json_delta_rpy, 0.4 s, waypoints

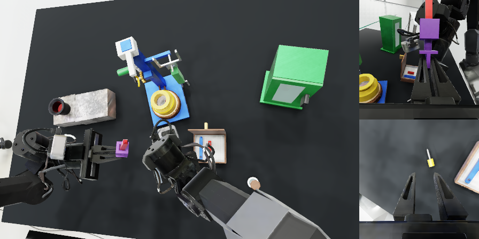R 303 -18 86, 25 44 -86, 36 -87 -34, 26. L 312 59 220, 9 -99 3, -99 -9 15, 5. Camera 302 -190 703, 17 24 -96, 5 -97 -23

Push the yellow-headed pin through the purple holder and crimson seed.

{"right": {"position": {"x": -10.2, "y": -1.5, "z": -48.1}, "rotation": {"roll": -12.3, "pitch": -22.4, "yaw": 17.2}, "grip": 0.30}, "left": {"grip": 0.00}}
